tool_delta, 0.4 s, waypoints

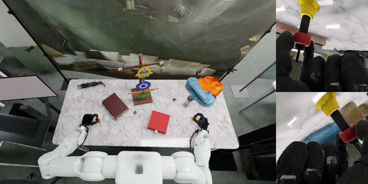R 501 1226 442, -65 34 68, -73 -2 -69, 25, tips -23 -148 181, -18 -173 175, -14 -128 91, -2 -131 77, 6 -133 70. L -379 1224 419, 70 69 17, -23 -1 97, 25, tips -32 147 195, -16 169 191, -29 126 96, -17 127 82, -2 122 75. Camera 1291, -1 87 49, 100 1 0

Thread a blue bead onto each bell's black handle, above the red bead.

R500500500500500500514t493506502i496493503r500500500 L500500500500500500514t495495502i496506503l500500500
